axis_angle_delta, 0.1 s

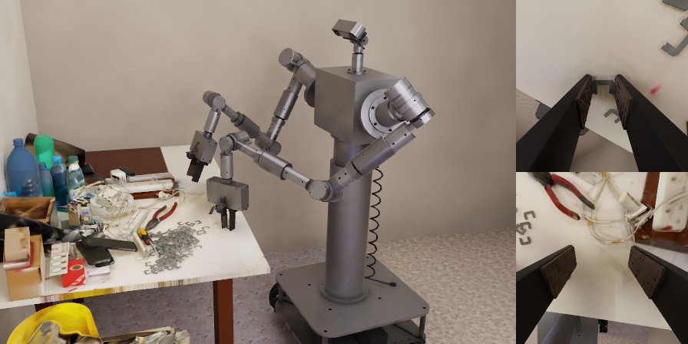R 497 -249 108, 37 2 -93, 4 -100 0, 61. L 442 24 13, -1 0 -100, 57 -82 0, 24. Camera 937 1677 839, -32 -88 -34, -94 34 0

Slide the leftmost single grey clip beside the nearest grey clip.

right position: 0.0 0.0 0.0; gripper: 6.0
left position: 0.0 -0.2 0.0; rotation: -0.02 -0.16 0.99 0.5; gripper: 1.8
